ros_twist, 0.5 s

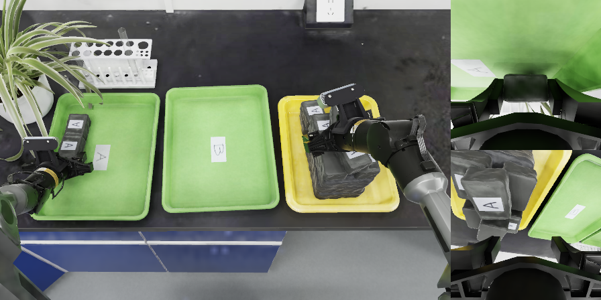R 388 -196 215, 54 21 -81, -36 93 0, 80. L 416 418 33, 76 1 -66, -3 100 -1, 53. Camera -25 6 896, 48 1 -88, 2 -100 -1

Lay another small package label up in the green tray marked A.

right_twist: {linear: {x: 0.000, y: 0.000, z: 0.000}, angular: {x: 0.00, y: 0.00, z: 0.00}}
right_gripper: {position: 0.081}
left_twist: {linear: {x: 0.036, y: 0.001, z: -0.004}, angular: {x: 0.00, y: 0.00, z: 0.00}}
left_gripper: {position: 0.013}
